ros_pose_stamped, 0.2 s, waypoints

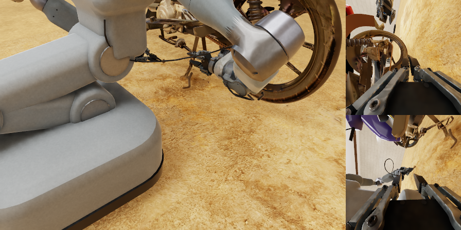R 277 -61 332, 1 99 -11, 32 -11 -94, 34. L 257 119 261, 54 -80 -26, -36 6 -93, 5. Camera -392 -784 767, 51 63 -59, 78 -63 0
right_pose: {position: {x: 0.2770, y: -0.0611, z: 0.3318}, orientation: {x: -0.738, y: -0.116, z: -0.112, w: 0.656}}
right_gripper: {position: 0.0339}
left_pose: {position: {x: 0.2572, y: 0.1190, z: 0.2612}, orientation: {x: -0.332, y: 0.721, z: -0.600, w: 0.099}}
left_gripper: {position: 0.0048}

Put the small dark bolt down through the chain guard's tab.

right_pose: {position: {x: 0.2805, y: -0.0496, z: 0.3161}, orientation: {x: -0.728, y: -0.070, z: -0.059, w: 0.680}}
right_gripper: {position: 0.0335}
left_pose: {position: {x: 0.2579, y: 0.0996, z: 0.2730}, orientation: {x: -0.264, y: 0.716, z: -0.637, w: 0.113}}
left_gripper: {position: 0.0000}
